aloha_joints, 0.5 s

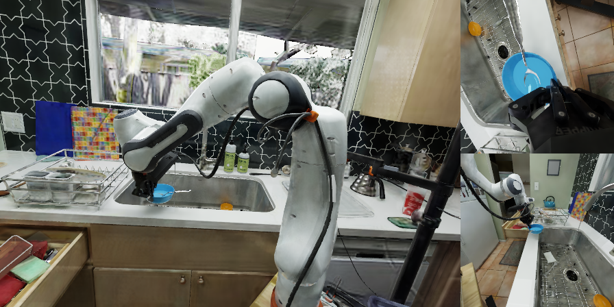R joints 7 5 6 -120 -23 126 4, 568 60 77, 10 -31 -95, -35 88 -32, 5. Camera -113 492 505, 58 -77 -28, -77 -63 10
[0.120, 0.089, 0.099, -2.093, -0.403, 2.196, 0.069, 0.05]

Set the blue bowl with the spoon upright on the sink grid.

[0.125, 0.062, 0.093, -2.092, -0.379, 2.193, 0.042, 0.00]
